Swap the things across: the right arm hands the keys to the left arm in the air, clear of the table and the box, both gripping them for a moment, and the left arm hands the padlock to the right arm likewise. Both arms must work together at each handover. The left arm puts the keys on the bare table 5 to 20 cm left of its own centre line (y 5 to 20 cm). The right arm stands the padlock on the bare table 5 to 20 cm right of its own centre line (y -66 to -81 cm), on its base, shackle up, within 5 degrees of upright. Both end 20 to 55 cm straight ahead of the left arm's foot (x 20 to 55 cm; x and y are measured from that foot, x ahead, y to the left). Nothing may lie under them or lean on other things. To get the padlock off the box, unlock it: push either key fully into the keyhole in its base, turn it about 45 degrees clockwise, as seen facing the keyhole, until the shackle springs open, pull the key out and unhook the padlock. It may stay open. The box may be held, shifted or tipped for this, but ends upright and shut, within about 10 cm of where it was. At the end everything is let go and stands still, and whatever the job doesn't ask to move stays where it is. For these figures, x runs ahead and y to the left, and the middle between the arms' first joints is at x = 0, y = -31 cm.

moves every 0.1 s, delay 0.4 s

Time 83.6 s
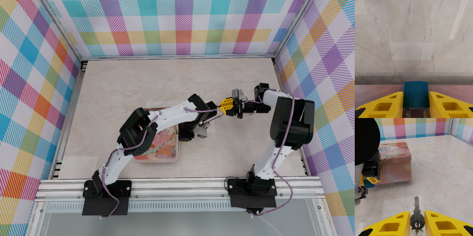C563 R545695365404523513513500599013 L502718338473596497505499400024

L481513497501502518490
L481509497501502517490
L480506497501502515490
L480504497501502514490
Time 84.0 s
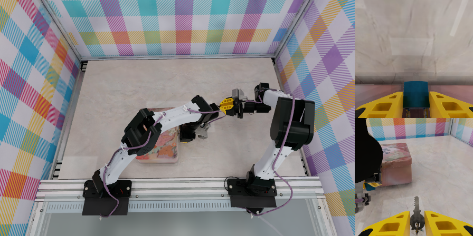C563 R545695365404523513513499599013 L502720338468595497506499400024

L480504497501502514490
L480504497501502514490
L480504497501502514490
L482504497501502513490
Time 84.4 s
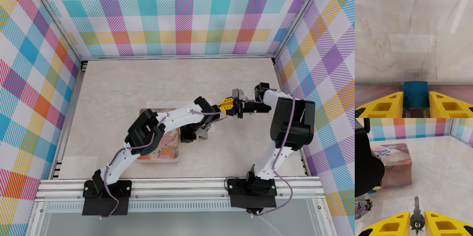C563 R545695365404523513513499599013 L503722338465594497506499400024

L487503498501502509490
L491502499500501506490
L494502500
L496502500
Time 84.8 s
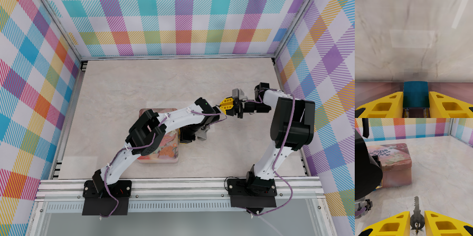C563 R546695365404523513513499599013 L500722338460592498505500400024

L498502500
hold
hold
hold
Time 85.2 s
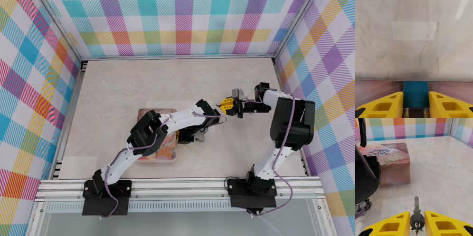C563 R546695366404523513513498599013 L498722337454589499504501400024

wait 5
L500501499500500500516
L500501499500500500516
L500501500500500500515
hold
hold
hold
